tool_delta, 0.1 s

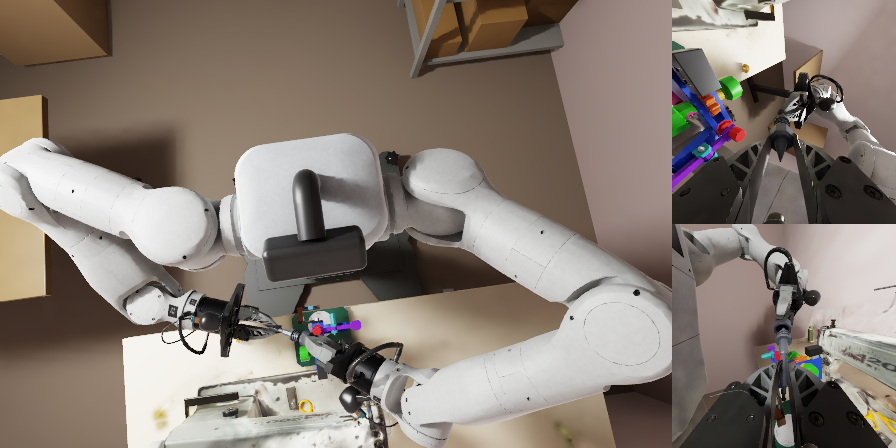R -119 816 -90, 98 2 -21, -21 7 -98, 8. L -52 781 -104, -81 47 36, -50 -87 2, 28. Camera 1047, 0 99 16, 100 0 0

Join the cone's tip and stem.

R500500500500500500492 L502500504500500500472
